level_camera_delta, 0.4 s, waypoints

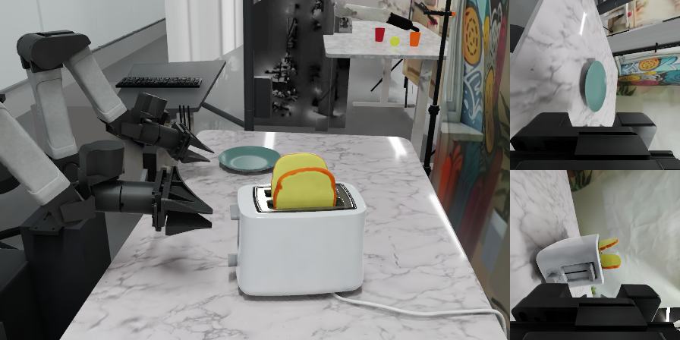R -84 411 748, 99 9 5, 10 -97 -21, 28. L -125 494 1243, 77 43 46, 44 -89 10, 24. Camera 561, 0 40 92, 100 0 0

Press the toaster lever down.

R504504517484492493500 L504517529489491492501
